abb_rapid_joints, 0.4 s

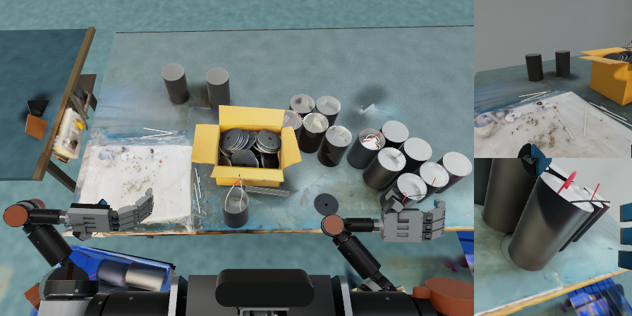R joints 119 -105 56 63 -101 -128 -61, 387 -541 182, 71 -25 -66, 49 85 20, 108, tips -101 -44 147, -142 -171 142, -114 -190 139, -85 -205 137. L joints -97 -54 -134 91 -121 -130 -47, 388 482 192, 94 0 -34, 11 -95 30, 144, tips -104 35 147, -157 205 127, -127 221 126, -95 235 127. Camera -18 33 1232, 48 2 -88, 0 -100 -2
T_ROB_R: MoveAbsJ [119.5,-104.6,56.0,62.9,-100.5,-128.4,-61.3], vmax, fine, tool0;
T_ROB_R: g_MoveTo 107.5;
T_ROB_R: Set_thumb [-101.4,-43.9,146.8];
T_ROB_R: Set_index [-141.6,-171.2,141.9];
T_ROB_R: Set_middle [-114.2,-190.0,138.9];
T_ROB_R: Set_ring [-84.7,-205.4,137.2];
T_ROB_L: MoveAbsJ [-97.1,-54.0,-134.5,91.1,-121.3,-129.8,-46.7], vmax, fine, tool0;
T_ROB_L: g_MoveTo 144.5;
T_ROB_L: Set_thumb [-104.5,35.5,147.1];
T_ROB_L: Set_index [-157.0,204.9,126.9];
T_ROB_L: Set_middle [-126.8,221.4,126.2];
T_ROB_L: Set_ring [-94.6,234.5,126.7];

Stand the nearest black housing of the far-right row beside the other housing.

T_ROB_R: MoveAbsJ [123.2,-106.2,60.4,48.5,-93.7,-126.5,-48.0], vmax, fine, tool0;
T_ROB_R: g_MoveTo 110.0;
T_ROB_R: Set_thumb [-100.6,-43.9,146.8];
T_ROB_R: Set_index [-141.1,-170.6,142.1];
T_ROB_R: Set_middle [-114.2,-189.9,138.9];
T_ROB_R: Set_ring [-84.6,-205.3,137.2];
